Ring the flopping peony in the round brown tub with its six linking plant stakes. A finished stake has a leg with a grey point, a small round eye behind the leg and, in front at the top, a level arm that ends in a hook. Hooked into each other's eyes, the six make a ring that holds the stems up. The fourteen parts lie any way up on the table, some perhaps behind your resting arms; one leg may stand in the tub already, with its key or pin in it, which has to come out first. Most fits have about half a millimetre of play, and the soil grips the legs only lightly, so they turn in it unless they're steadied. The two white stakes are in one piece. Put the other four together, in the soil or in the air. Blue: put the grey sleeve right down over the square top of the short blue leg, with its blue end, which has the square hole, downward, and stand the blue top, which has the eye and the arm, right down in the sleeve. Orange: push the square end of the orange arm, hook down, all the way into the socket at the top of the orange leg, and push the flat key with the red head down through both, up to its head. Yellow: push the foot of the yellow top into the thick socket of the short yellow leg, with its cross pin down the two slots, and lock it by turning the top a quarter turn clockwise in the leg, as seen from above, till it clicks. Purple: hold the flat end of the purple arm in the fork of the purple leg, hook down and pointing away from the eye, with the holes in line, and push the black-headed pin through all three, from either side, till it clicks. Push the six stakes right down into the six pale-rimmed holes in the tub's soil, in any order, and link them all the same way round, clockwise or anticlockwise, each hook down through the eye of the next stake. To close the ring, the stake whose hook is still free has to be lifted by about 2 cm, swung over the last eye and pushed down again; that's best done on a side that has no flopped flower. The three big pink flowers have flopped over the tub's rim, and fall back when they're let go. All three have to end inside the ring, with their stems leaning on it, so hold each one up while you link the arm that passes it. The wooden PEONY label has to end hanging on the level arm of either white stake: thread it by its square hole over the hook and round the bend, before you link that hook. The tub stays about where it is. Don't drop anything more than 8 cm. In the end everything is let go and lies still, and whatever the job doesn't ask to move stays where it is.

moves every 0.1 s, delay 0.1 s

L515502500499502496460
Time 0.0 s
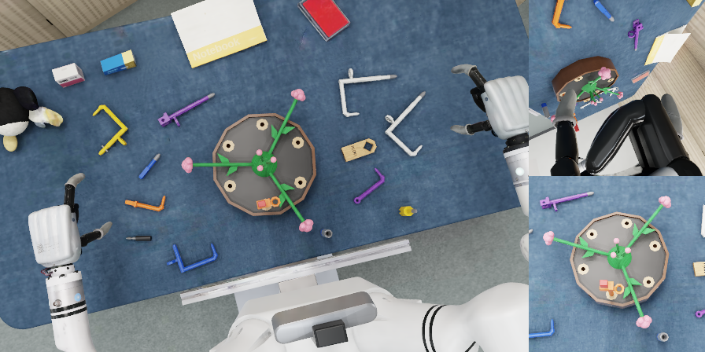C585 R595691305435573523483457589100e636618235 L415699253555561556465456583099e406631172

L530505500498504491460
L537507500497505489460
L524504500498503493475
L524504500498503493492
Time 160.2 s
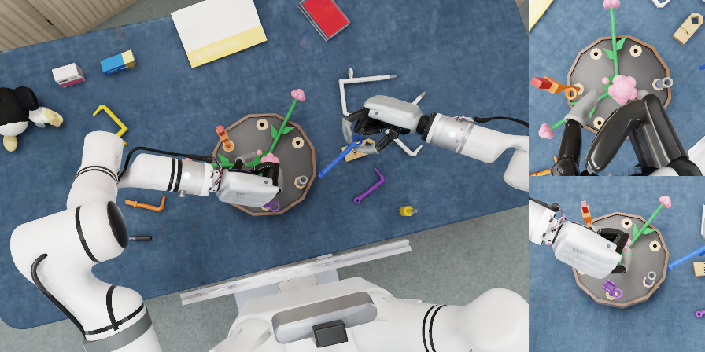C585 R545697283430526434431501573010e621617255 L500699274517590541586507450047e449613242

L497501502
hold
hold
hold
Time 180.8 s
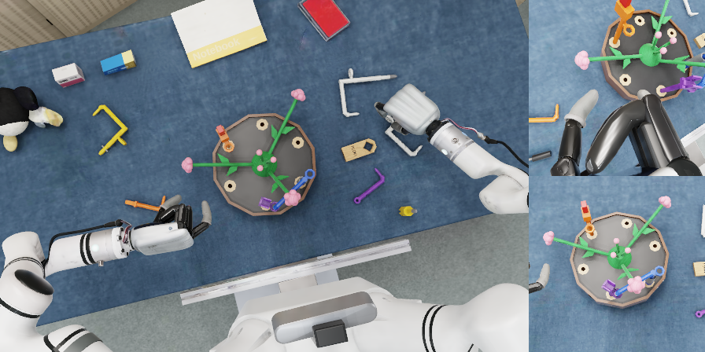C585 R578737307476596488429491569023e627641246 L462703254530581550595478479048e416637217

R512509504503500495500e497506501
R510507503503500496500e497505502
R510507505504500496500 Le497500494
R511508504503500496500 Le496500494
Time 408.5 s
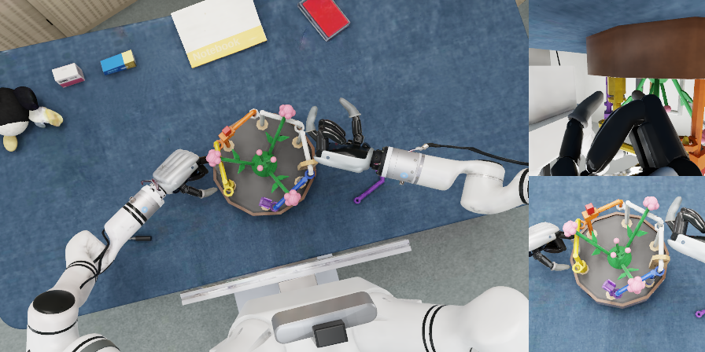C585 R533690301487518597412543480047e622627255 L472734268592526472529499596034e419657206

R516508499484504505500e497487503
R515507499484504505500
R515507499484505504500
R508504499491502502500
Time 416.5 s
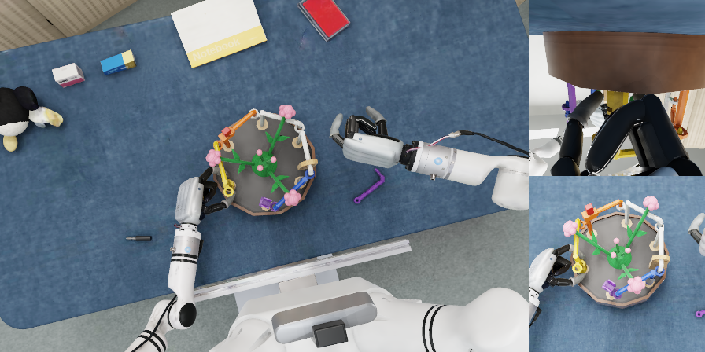C585 R546697299493566575404516478048e622620255 L479736265593505535465503593036e431675169

L500501500504508497500
L502500500502503501500
hold
hold
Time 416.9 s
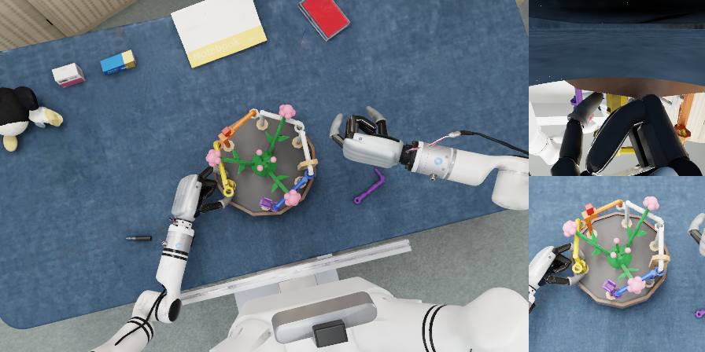C585 R546697299493566575404516478048e622620255 L479736265596500527473500596036e428674177

hold
L500499500500500500461
L500499500500500500461
L500500500500500500482
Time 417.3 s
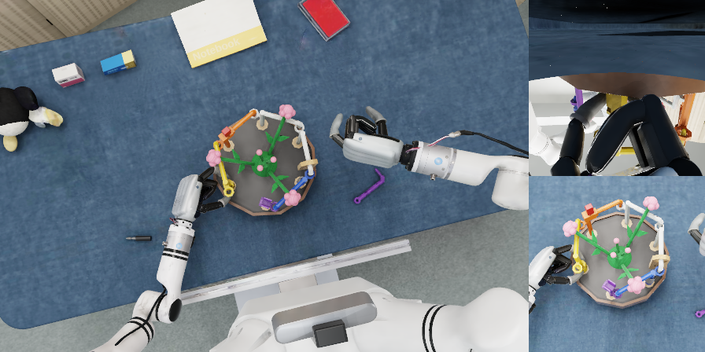C585 R546697299493566575404516478048e622620255 L479736265596500527473500596023e428674177

L500500500500500500482
L500500500500500500482
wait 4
L500500500500495500490
L500501500500490500490
L499501500499488498490
L499500500499488499490
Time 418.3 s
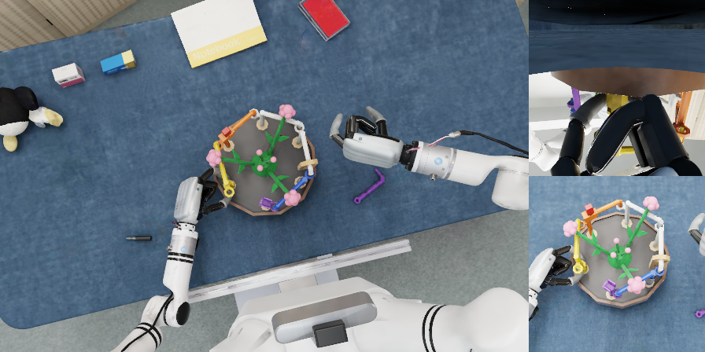C585 R546697299493566575404516478048e622620255 L479736265594501535465500594023e431676173

L500500500499493499490
hold
hold
hold
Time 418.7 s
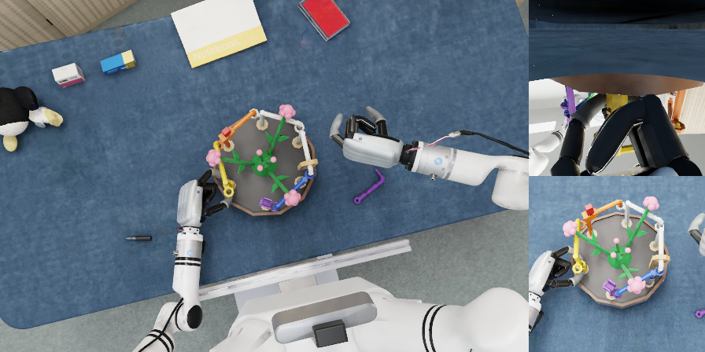C585 R546697299493566575404516478048e622620255 L479736265591500542458501591024e435678169

L500501500500500500524
L500501500500500500524
L500500500500500500515
L500500500500500500505
hold
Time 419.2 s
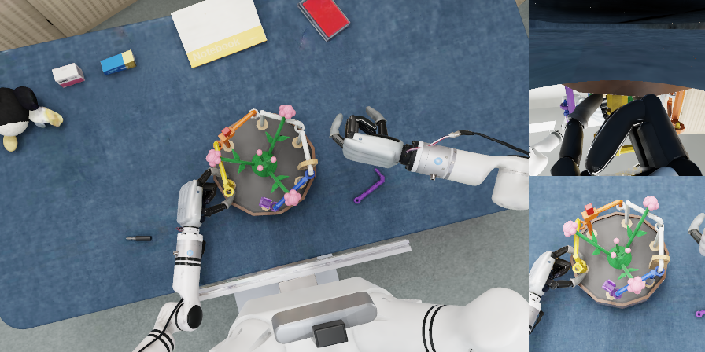C585 R546697299493566575404516478048e622619255 L479736265591500542458501591035e434677169

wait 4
L500499500500508503500
L500499500500516505500
L498499500500519507500
L500500499500519508500
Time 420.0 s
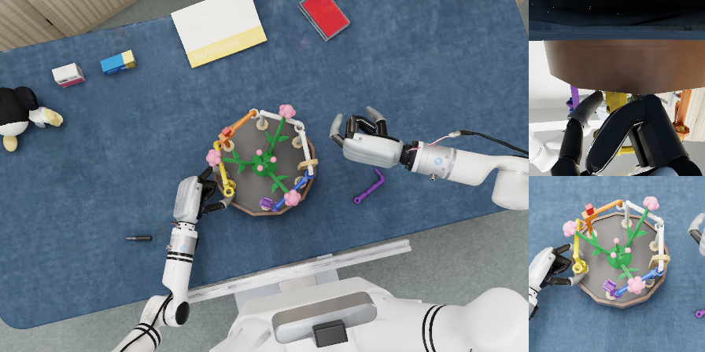C585 R546697299493566575404516478048e622619255 L479736266596503529471500596035e429674175

L500499499500519507500
L500499499500519507500
L499499500501519508500
L500499500501519507500
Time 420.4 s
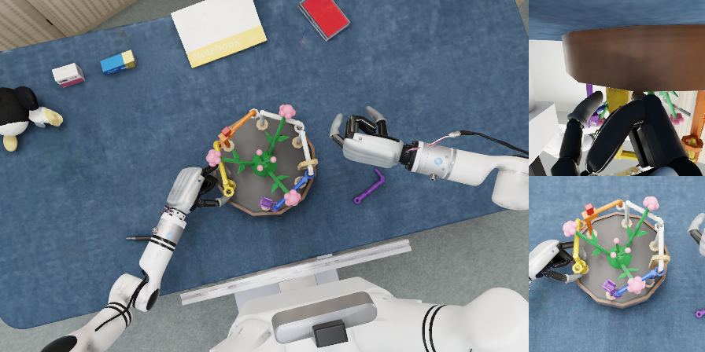C585 R546697299493566575404516478048e622619255 L479735265599512503497499600035e420666188

L500499500501519507500
L500498500501519507500
L500498500500519507500
L500498500500519507500
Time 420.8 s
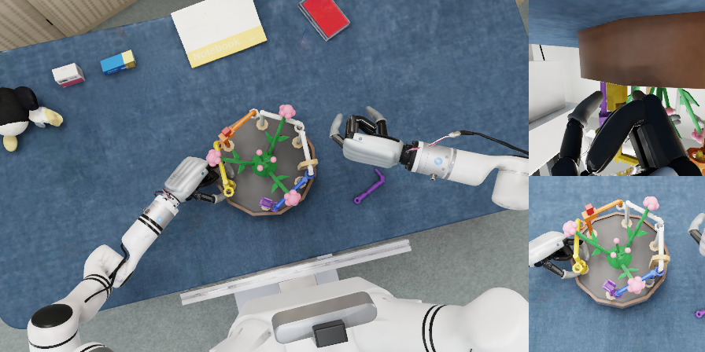C585 R546697299493566575404516478048e622619255 L479735265595521477524499597035e419660201

L500499500501512504500
L501500499501504502500
L502501498
hold
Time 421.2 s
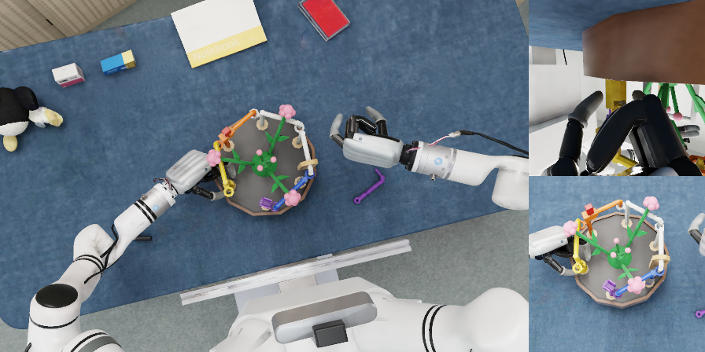C585 R546697299493566575404516478048e622619255 L479734265590526464537500593035e420657208

hold
hold
hold
L500500500500500500462
L500500500500500500462
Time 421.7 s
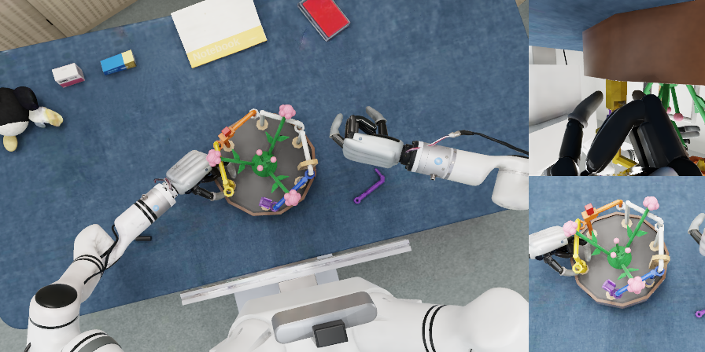C585 R546697299493566575404516478048e622619255 L479734265590526464537501593030e420657208

L500500500500500500482
L500500500500500500482
L500500500500500500482
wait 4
L500500500500496500490
L500500500500493500490
L499500500499491499490
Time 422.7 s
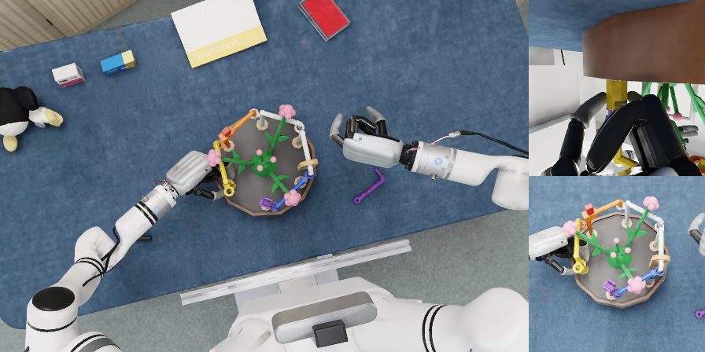C585 R546697299493566575404516478048e622619255 L479734265591526467534500594024e419656207

L499501500500491499490
L500501500500491500490
L500501500499490500490
L499501500499490500490
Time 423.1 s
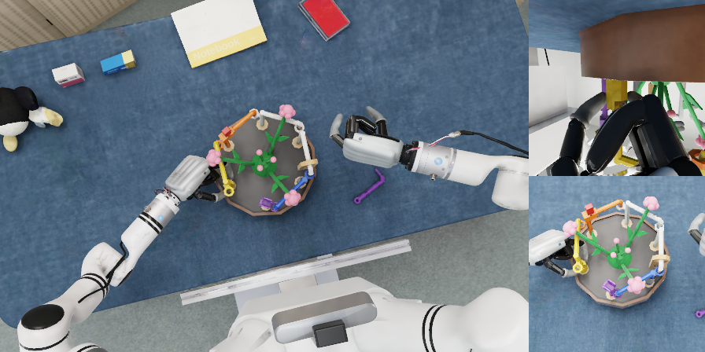C585 R546697299493566575404516478048e622619255 L479734265594526479522500598024e416657200

L499500500499491500490
L500500500499491499490
L500501500499490499490
L500501500500490499490
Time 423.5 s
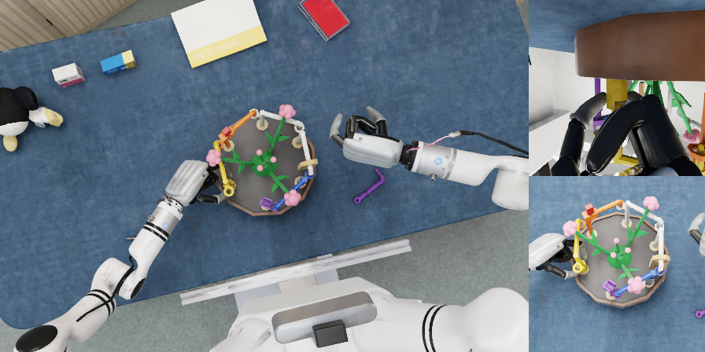C585 R546697299493566575404516478048e622619255 L479734265596526492509500600024e416659191

L500500500499491499490
L500500500499491500490
L500501500499490500490
L500500500500490499490
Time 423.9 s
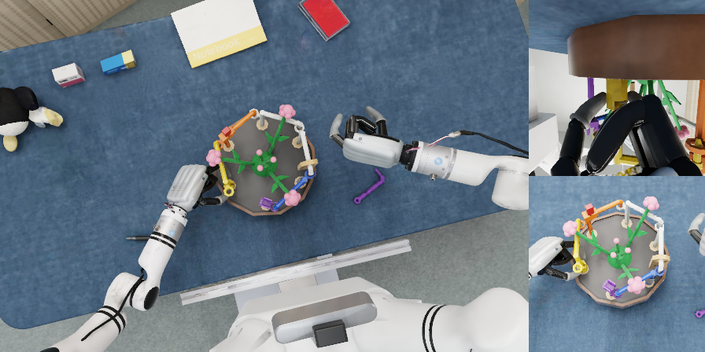C585 R546697299493566575404516478048e622619255 L479734265596527504496500600024e418663181

L500500500500490498490
L500500500499491499490
L500500500499491499490
L500500500500490499490
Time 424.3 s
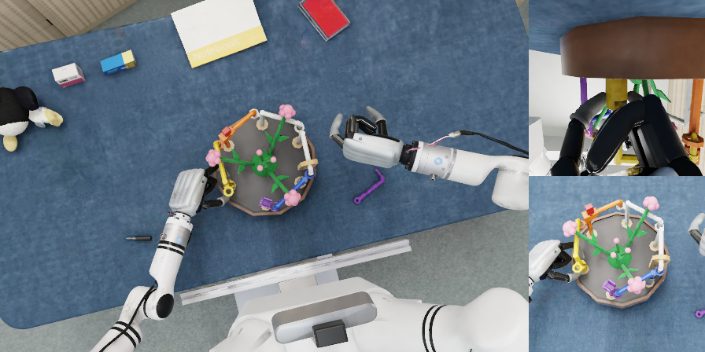C585 R546697299493566575404516478048e622619255 L479734265595527516483500599024e423668172

L500501500500490499490
L500500500499490498490e517510484
L500500500499491499490
L500500500500490499490
